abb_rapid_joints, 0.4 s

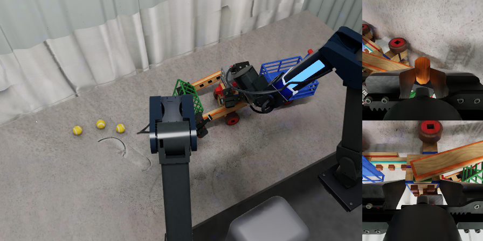R joints 19 106 42 15 24 25, 401 -191 135, 68 -18 -71, 26 97 0, 63. L joints -26 125 55 22 26 -32, 369 -21 85, 31 -66 -68, 20 75 -64, 22. Camera -169 354 1037, 51 -29 -81, -51 -86 -1
T_ROB_R: MoveAbsJ [19.2,106.2,42.2,14.8,24.1,25.1], vmax, fine, tool0;
T_ROB_R: g_MoveTo 63.3;
T_ROB_L: MoveAbsJ [-26.3,124.9,55.3,22.1,25.8,-31.8], vmax, fine, tool0;
T_ROB_L: g_MoveTo 22.1;

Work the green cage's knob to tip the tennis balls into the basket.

T_ROB_R: MoveAbsJ [19.6,107.6,44.6,14.1,26.4,28.1], vmax, fine, tool0;
T_ROB_R: g_MoveTo 22.3;
T_ROB_L: MoveAbsJ [-24.5,126.8,59.7,19.3,28.4,-28.3], vmax, fine, tool0;
T_ROB_L: g_MoveTo 0.0;
